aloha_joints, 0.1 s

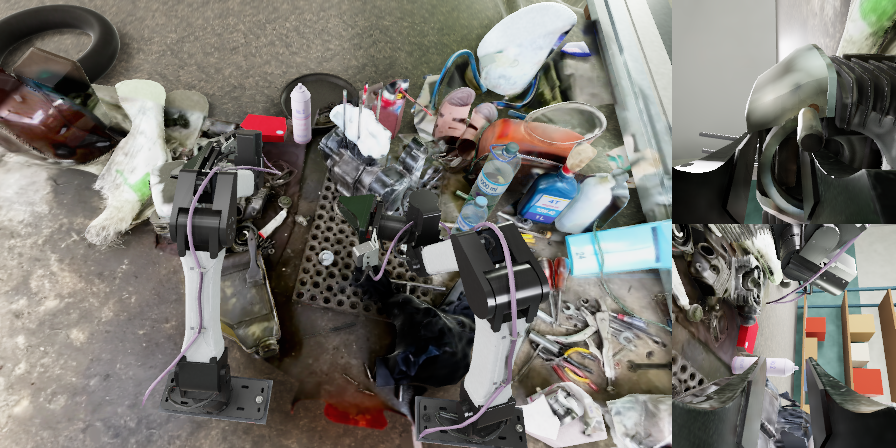R joints 21 116 49 55 -60 -93, 399 37 244, 16 98 -10, 14 8 99, 32. L joints 2 138 88 12 -77 53, 469 438 209, 15 98 -14, 0 -14 -99, 35. Camera -118 21 1012, 52 3 -85, 10 -99 2
[0.033, 2.400, 1.539, 0.217, -1.343, 0.919, 0.40, 0.358, 2.030, 0.863, 0.960, -1.044, -1.628, 0.37]

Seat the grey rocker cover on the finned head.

[0.030, 2.404, 1.527, 0.212, -1.348, 0.915, 0.00, 0.358, 2.030, 0.863, 0.960, -1.044, -1.628, 0.36]
